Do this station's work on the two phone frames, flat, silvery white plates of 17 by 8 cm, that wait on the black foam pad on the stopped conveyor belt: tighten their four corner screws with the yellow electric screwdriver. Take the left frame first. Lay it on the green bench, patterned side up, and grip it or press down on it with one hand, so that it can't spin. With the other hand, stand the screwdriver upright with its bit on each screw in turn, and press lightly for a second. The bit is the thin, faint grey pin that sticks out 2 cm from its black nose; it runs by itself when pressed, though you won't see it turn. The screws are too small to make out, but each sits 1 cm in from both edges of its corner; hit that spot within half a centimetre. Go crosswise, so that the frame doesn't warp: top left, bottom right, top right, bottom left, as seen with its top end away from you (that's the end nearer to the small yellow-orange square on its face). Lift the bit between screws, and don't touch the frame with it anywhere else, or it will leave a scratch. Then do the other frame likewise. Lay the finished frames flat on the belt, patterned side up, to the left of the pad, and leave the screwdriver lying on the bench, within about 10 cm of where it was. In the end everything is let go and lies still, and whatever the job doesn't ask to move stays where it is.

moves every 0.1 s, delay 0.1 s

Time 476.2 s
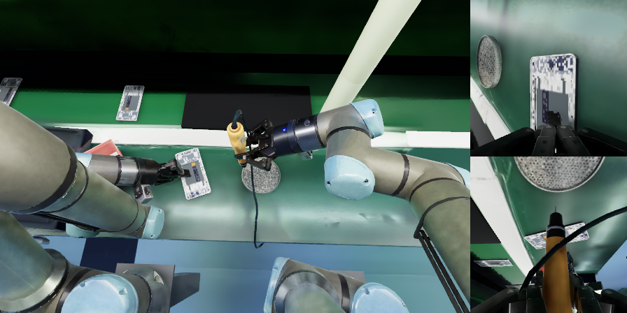C566 R500648324421561507491500400031 L464685320567570523433571478000

R446506532501496502490
R442508526501496502490
R440510520501496503490
R440510514500496504490
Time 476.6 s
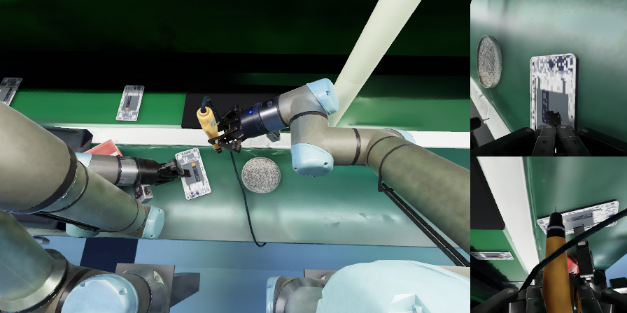C566 R481650335419559503496501400031 L464685320567570523433571478000

R441511507500496504490
R445511502500495503490
R452511498500496503490
R461509497500497503490
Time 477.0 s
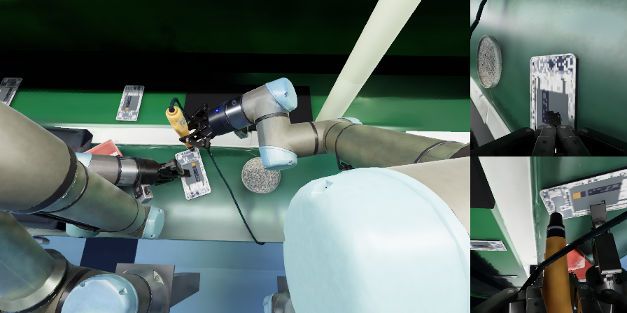C566 R460655337417556499502500400031 L464685320567570523433571478000

R471507497499498503490
R482504498
R492501499
R497499500
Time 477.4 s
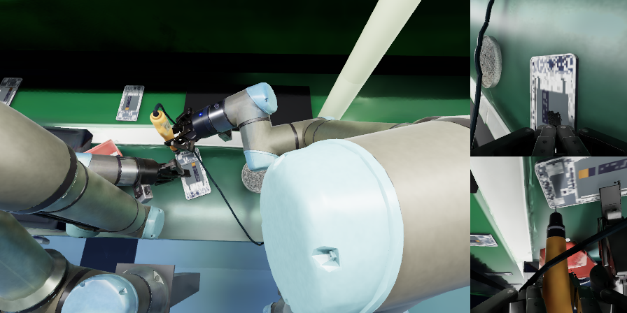C566 R451657336415553496504499400031 L464685320567570523433571478000

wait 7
R499500501
R499501501
R499502501
R499502501
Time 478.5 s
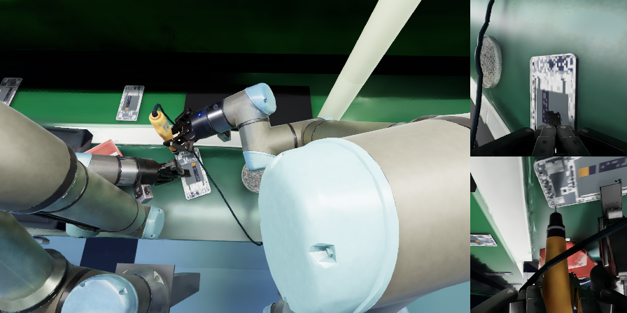C566 R450658336415553496504499400031 L464685320567570523433571478000

R499502501
R499501501
R499501501
hold
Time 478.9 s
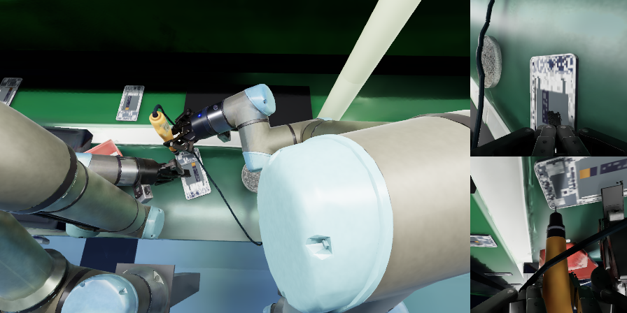C566 R450658336415553496504499400031 L464685320567570523433571478000

R499501501
hold
R500501501
R500500500
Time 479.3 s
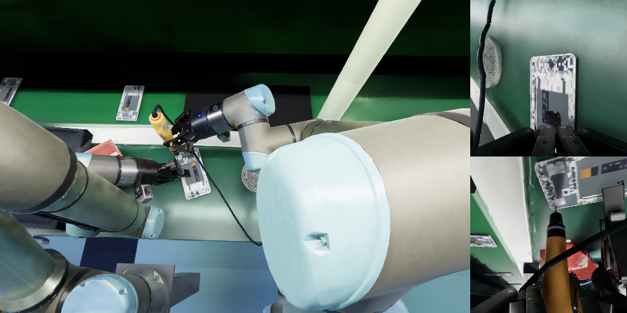C566 R450659336415553496504499400031 L464685320567570523433571478000

hold
hold
hold
R500501500
hold
hold
hold
hold
hold
hold
hold
hold
hold
hold
hold
hold
hold
hold
hold
hold
hold
R500502500
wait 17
R500493500
R500484500
R512477501
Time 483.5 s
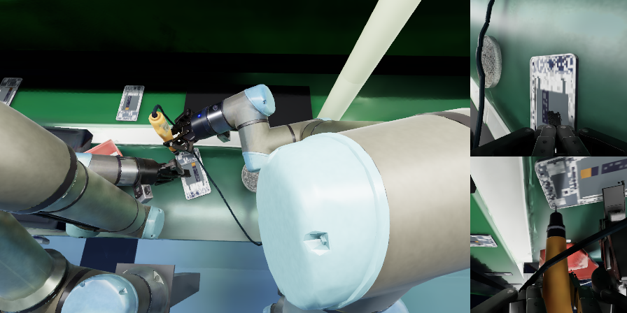C566 R450658336415553496504499400031 L464685320567570523433571478000

R523475503
R532476504
R531477503
R519486501
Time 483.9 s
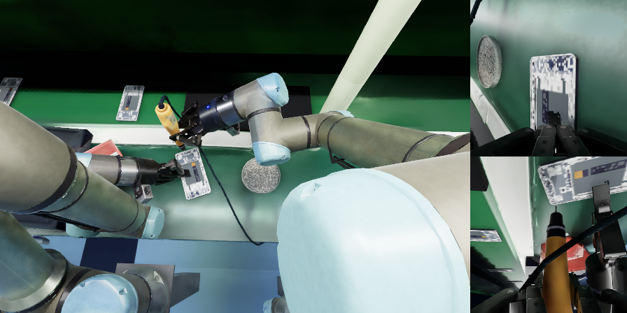C566 R458650337415553496504499400031 L464685320567570523433571478000

R508493500
hold
hold
hold
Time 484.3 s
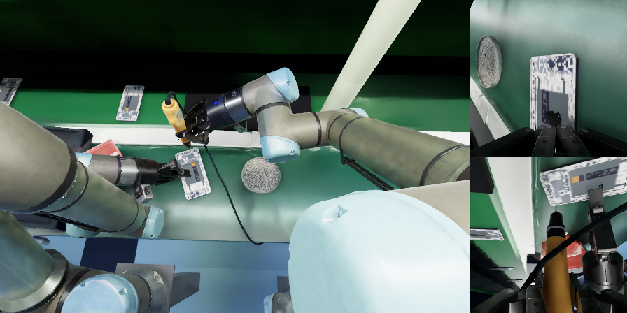C566 R461647337415553496504499400031 L464685320567570523433571478000

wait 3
R504502494
R515508478500503500490
R528515457500507500490
R535520440501510501490
R533522434501510501490
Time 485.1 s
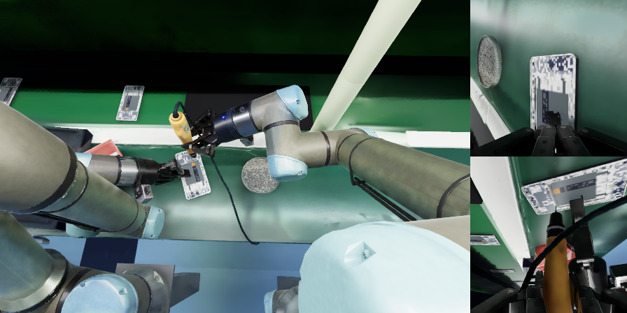C566 R467651327415553501499500400031 L464685320567570523433571478000

R526521439500509501490
R516514457500506500490
R507507480500503500490
R502501495
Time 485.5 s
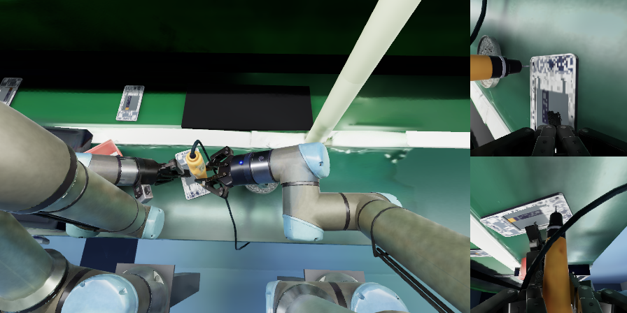C566 R476657307415552509489500401031 L464685320567570523433571478000

hold
hold
hold
hold
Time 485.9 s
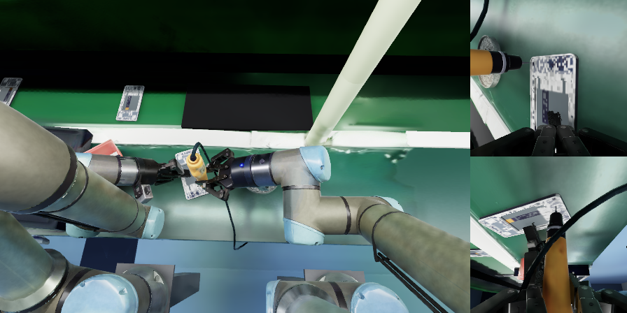C566 R476657307415552509489500401031 L464685320567570523433571478000

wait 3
R500502501
R500503501
R500503501
R500502500
R500502500
R500502501
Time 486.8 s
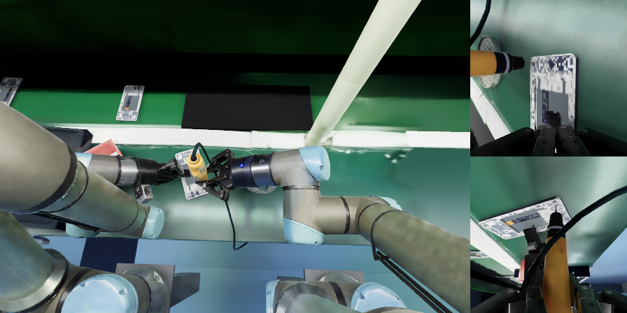C566 R476658307415552509489500401031 L464685320567570523433571478000

hold
R500501501
R500501500
hold
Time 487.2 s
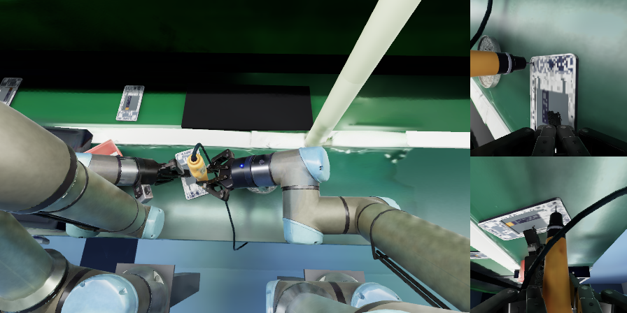C566 R476659307415552509489500401031 L464685320567570523433571478000

R500501500
R500502500
R500502500
R500500500
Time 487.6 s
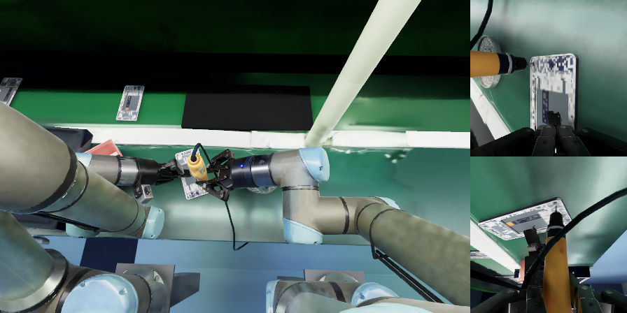C566 R476659307415552510489500401031 L464685320567570523433571478000

hold
R500499500
hold
R499500500
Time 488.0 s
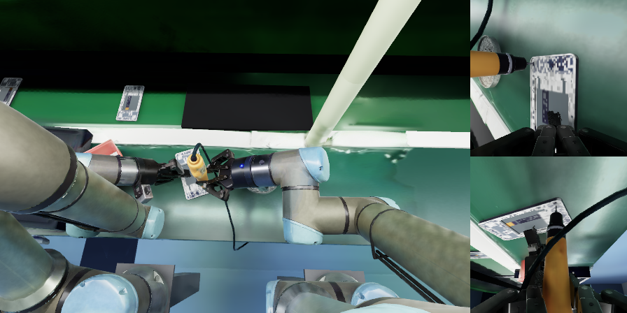C566 R476659307415552510489500401031 L464685320567570523433571478000

R499501500
hold
hold
hold
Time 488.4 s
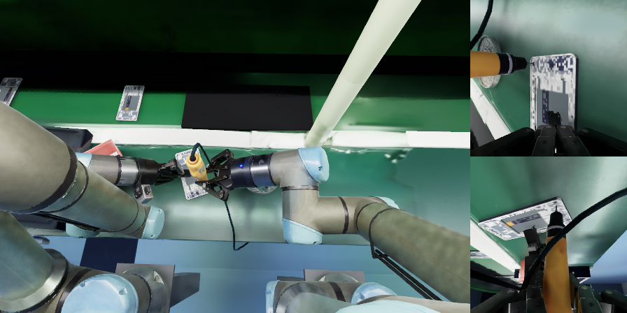C566 R476659307415552510489500401031 L464685320567570523433571478000

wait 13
R501491500
R501482500
R500483500
R500493501
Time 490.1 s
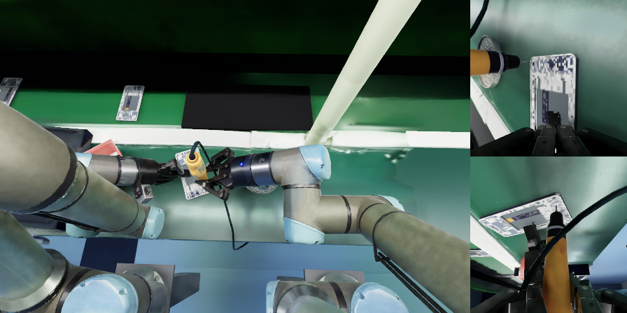C566 R476655307415552509489500401031 L464685320567570523433571478000

hold
hold
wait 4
R498498508
R493496529
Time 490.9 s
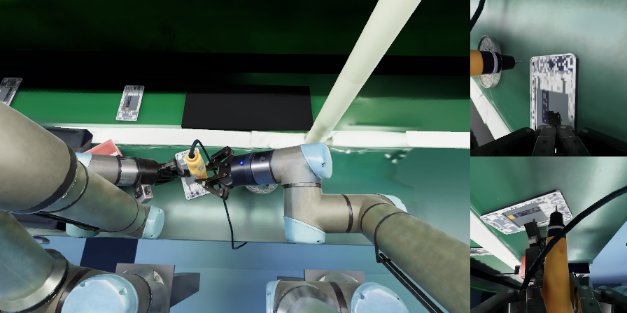C566 R476655307415552509489500401031 L464685320567570523433571478000

R486496555
R479501573
R474507576500500501490
R474512566
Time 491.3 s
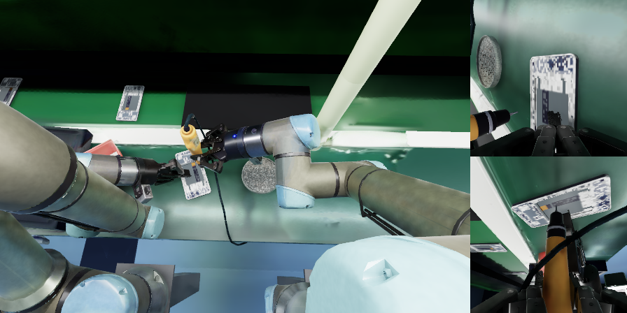C566 R471654327415552510489500401031 L464685320567570523433571478000

R480511545
R490506520
R497501505
hold
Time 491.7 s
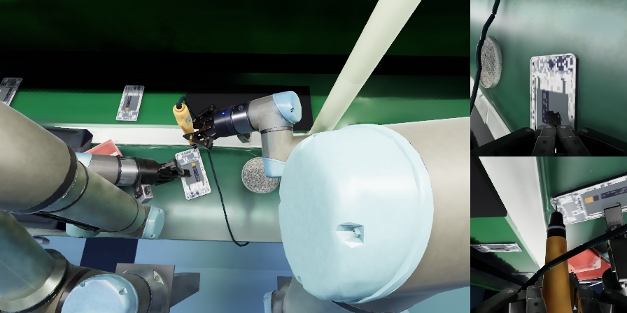C566 R465657342415551510489500401031 L464685320567570523433571478000

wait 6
R500501500
R499502500
R499503500
R499503500
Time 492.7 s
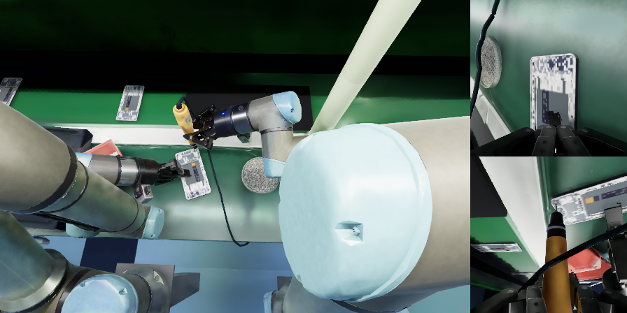C566 R464657342415551510489500401031 L464685320567570523433571478000

R500503500
R500502500
R500502500
R500502499
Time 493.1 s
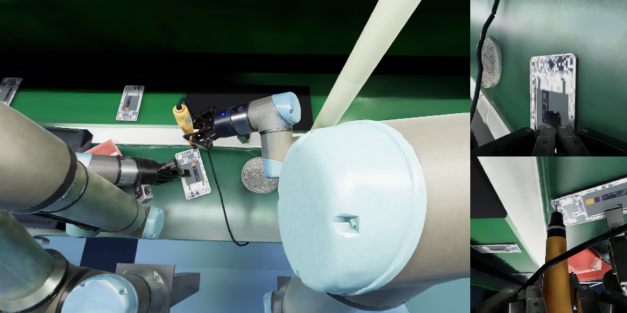C566 R464658342415551510489500401031 L464685320567570523433571478000

R500502500
R500502499
R499502500
R500502500
R500502500
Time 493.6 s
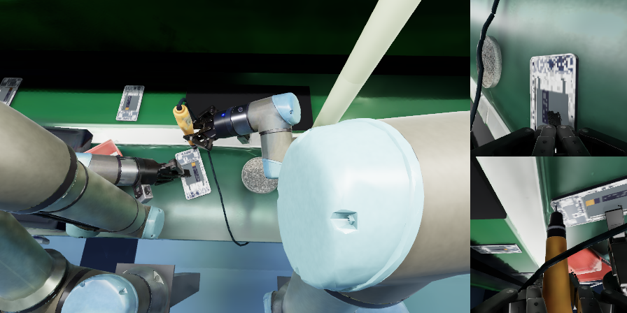C566 R464659342415551510489500401031 L464685320567570523433571478000

R500500500
hold
hold
hold
R500501500
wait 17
R500492500
R500483500
R504471482
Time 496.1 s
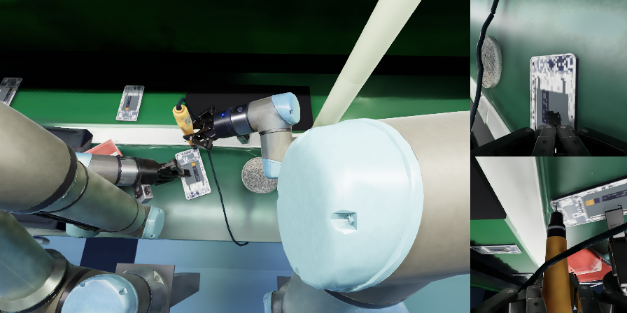C566 R464658342415552509489500401031 L464685320567570523433571478000

R508466464
R512464450
R512464451
R512464451
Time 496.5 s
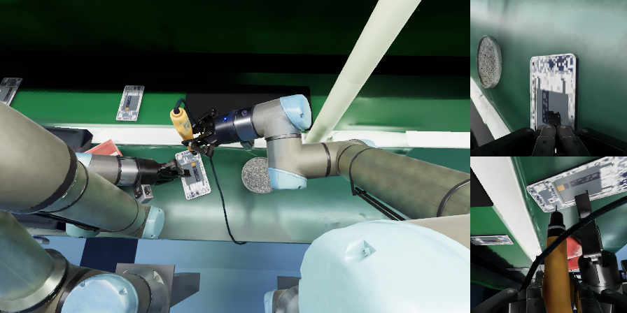C566 R467646329415552509489500401031 L464685320567570523433571478000

R511464450
R507477468
R503490486
hold
